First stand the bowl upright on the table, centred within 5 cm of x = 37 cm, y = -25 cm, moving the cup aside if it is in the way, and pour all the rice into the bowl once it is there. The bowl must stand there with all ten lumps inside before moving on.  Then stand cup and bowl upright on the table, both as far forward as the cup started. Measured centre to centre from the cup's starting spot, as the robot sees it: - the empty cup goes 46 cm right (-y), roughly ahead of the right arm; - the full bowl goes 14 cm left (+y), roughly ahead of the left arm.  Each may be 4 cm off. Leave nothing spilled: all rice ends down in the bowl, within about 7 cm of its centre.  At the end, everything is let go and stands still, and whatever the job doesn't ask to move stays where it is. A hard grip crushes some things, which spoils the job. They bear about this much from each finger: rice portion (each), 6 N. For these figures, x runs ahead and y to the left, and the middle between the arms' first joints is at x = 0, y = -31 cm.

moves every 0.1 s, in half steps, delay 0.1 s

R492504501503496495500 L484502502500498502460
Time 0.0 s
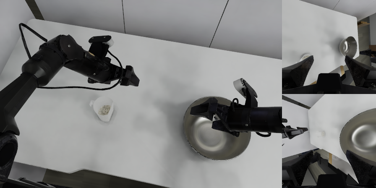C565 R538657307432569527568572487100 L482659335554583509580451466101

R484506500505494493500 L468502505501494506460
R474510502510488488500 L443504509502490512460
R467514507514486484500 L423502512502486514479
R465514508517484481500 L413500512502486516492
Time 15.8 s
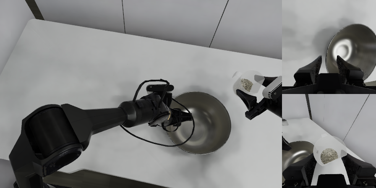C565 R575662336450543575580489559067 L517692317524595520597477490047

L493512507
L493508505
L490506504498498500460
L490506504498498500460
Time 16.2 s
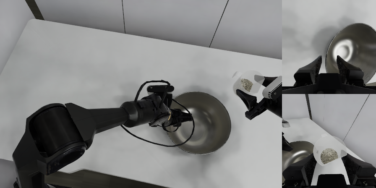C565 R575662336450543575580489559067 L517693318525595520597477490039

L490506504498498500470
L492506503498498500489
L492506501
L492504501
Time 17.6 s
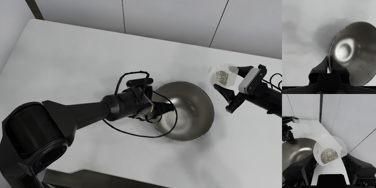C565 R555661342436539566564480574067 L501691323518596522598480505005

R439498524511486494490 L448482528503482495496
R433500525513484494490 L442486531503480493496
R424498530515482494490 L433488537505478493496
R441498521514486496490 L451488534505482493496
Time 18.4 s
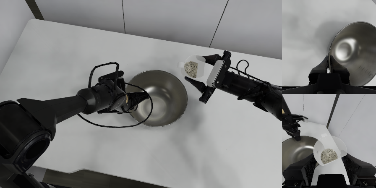C565 R532660350424533557547467582067 L483692330514596525595480524005

R439502522514490496490 L473502518503490495496
R431502525516488498490 L481506511504492497496
R424504530518488497490 L485508508502492498496
R439502522514490498490 L487508506502492498496
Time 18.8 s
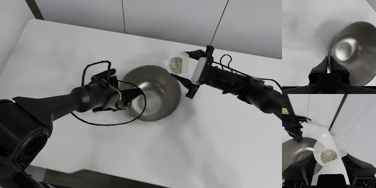C565 R521661354420529553540460583067 L479693333514595527593478528005

R441502521514492498490 L489506506500494498496
R441504521514492498490 L490506504
R441504523514494498490 L490504502
R446504518514494498490 L492504501
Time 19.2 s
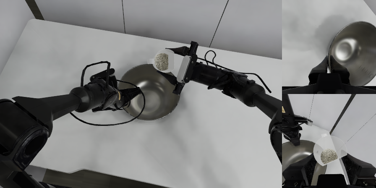C565 R511662357417526549534454582067 L478693334514595528593477529005

R456502515510496498490 L492504499
R466502513508496499490 L492504499
R474502512508498499490 L492504499
R477502510506500499490 L492504499
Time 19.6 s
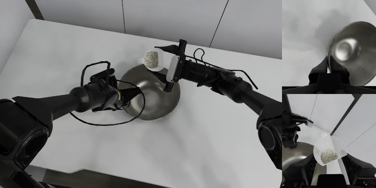C565 R504663359415523547531450581067 L478693334514595528593477529005

R479500509506500499490 L492504499
R479500507506500499490 L492504499
R481500507506500499490 L492504499
R481500507506500499490 L492504499
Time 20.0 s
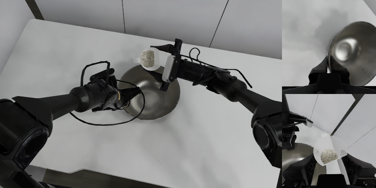C565 R501664361414522547530448580067 L478693334515595529593477530005

R487498506 L494504499
R491498505 L494504499
R494496503 L494504499
R496496503 L493504497
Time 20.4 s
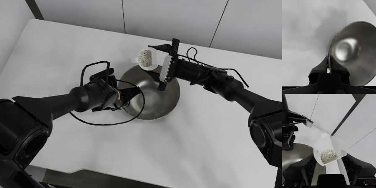C565 R499664361414521546529446579067 L478693334514595529593477530005

R496496503 L494504499
R496498503 L494504499
R496498503 L494504499
R496498501 L494504499
R496496503 L494504499
R496496503 L493504497
R496496501 L495504497
R496498501 L495504497
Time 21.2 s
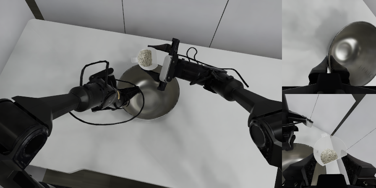C565 R499664361414521547530446579067 L478693334515595529592476531005

R496498501 L495504497
R496498501 L495504497
R496498501 L495504497
R496498501 L497504496
L497502496
L497502496
L497504496
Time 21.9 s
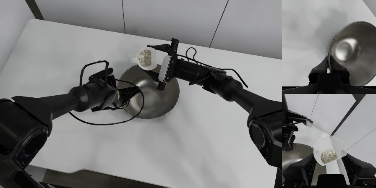C565 R498664361414522547530446579067 L478694334515595529592476531005

L497504496
L497502496
L497502496
L497502496
L497502496
L497502496
R500498500507498495490 L497502496498500502531
R500498500517496491490 L497502496498500502531
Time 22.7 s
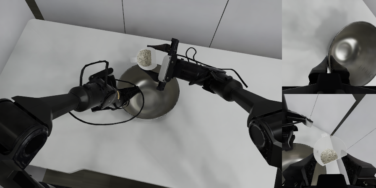C565 R498664361415522547530446579067 L478694334515595529592476531010

R500498500539490478490 L497502496498500502521
R500496500556486469490
R500496500571484461490
R500496500576482458490
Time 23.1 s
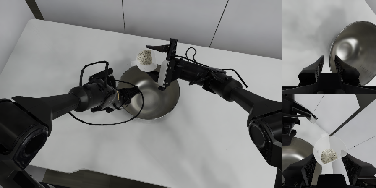C565 R498664361415522547518428566067 L477694334514595528592477531034

R500496500580480457490
R500496500580480457490
R500496500580480457490
R500496498578480457490
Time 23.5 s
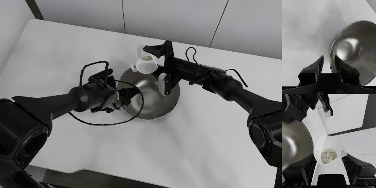C565 R498664361415522548491405529067 L477694333514595528592477532034

R500496498578480457490
R498496498580480457490
R498494498580480457490
R500494498580480457490
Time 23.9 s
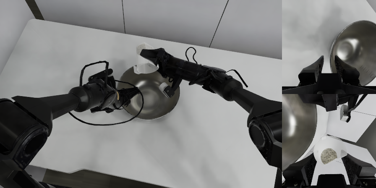C565 R498664361415522548467407484067 L477694333514595528592478531034

R500494500580480457490
R500492498580478457490
R500492498576480458490
R498492498573480460490
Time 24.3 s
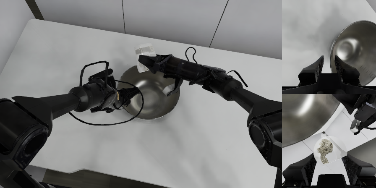C565 R498664361415522548451434444067 L477694334514595528592478531034

R498492498556484471490
R500494500541488479490
R500494498522492488490
R500494498511496494490
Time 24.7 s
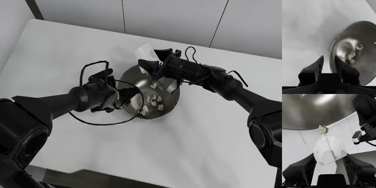C565 R498664361415522548447462424067 L477694334514595528592478531034

R500496498506496499490
hold
hold
hold
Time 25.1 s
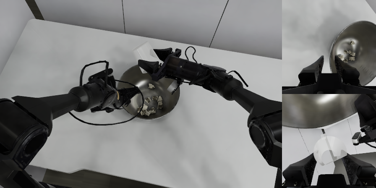C565 R498664361415522547448465422067 L477694334514595528592478531034

hold
hold
hold
hold
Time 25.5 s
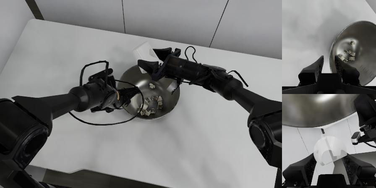C565 R498663361414521547449465421067 L477694334514595528592477531034

hold
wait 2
R502502502479506509490
R502502502459510521490
R500502500423518540490
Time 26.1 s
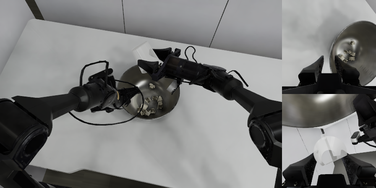C565 R497663361414521546449461423067 L477694334514595528592477531034

R500502502399524554490
R502502502383528565490
R502502502377528568490
R502502502375530568490 L500500500500500500466
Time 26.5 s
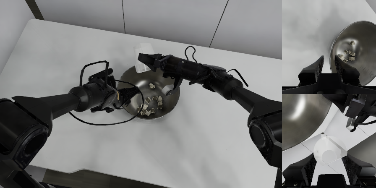C565 R497663361414521546459417463067 L477694334514595528592477531034

R502504502375530568490 L500500500500500500466
R500504502373530568490 L500500500500500500481
R502506502373530568490
R502508502373530568490
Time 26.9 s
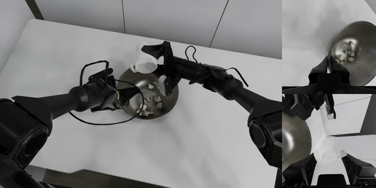C565 R498662361414521546493405531067 L477694334514595528592477531005

R502508502373530568490
R502510502380528563490
R502512500388526558490
R502512500423518538490
